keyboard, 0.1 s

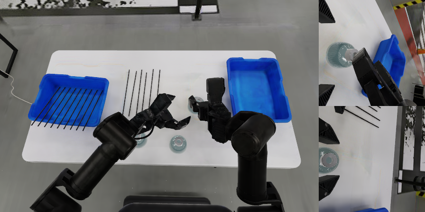R 144 729 345, -8 71 70, 99 1 10, 59. L 79 761 320, 73 49 47, 54 0 -84, 103. Camera 856, -3 92 39, 100 3 0

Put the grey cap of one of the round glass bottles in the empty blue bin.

R> x2 L> d11 f13 w6
